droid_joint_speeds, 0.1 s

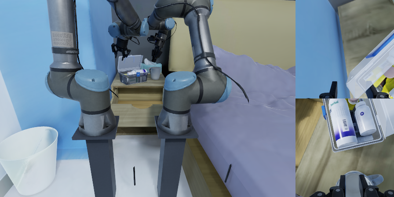R joints -83 -127 -63 -88 107 -107, 706 -136 161, -17 30 -94, 92 38 -5, 23. L joints 63 -83 114 -139 -65 -11, 613 134 193, 47 23 -85, -12 -94 -32, 47. Camera -563 -1 375, 91 -7 -40, -6 -100 3

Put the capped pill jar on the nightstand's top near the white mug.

[-0.04, 0.00, 0.01, -0.02, -0.01, -0.04, 0.73, 0.20, 0.19, -0.23, -0.05, -0.07, 0.20, 0.46]
